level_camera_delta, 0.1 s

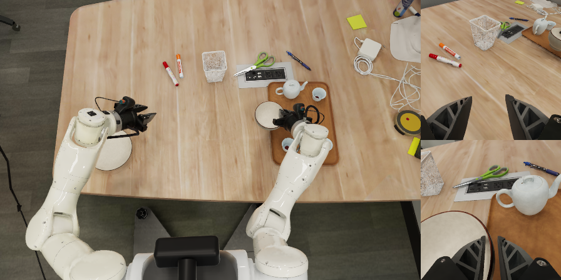R 278 1168 558, -22 63 74, 97 18 13, 11. L -221 1073 516, 58 63 51, 73 -12 -67, 40. Camera 1266, 0 93 36, 100 0 0

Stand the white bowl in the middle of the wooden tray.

R533500501500507500489 L501500500500500500501
